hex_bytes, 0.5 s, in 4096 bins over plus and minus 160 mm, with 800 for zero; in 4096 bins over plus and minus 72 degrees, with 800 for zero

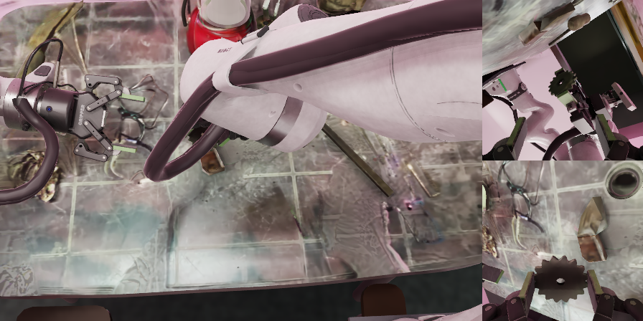R -42 733 395, -45 89 2, 89 45 -1, 66. L -155 715 403, 99 13 -11, 16 -48 86, 85. Camera 854, 3 90 42, 100 -4 0

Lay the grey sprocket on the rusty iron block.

7EB91B9885E97E07B3B668047FD8008127FBE600F9
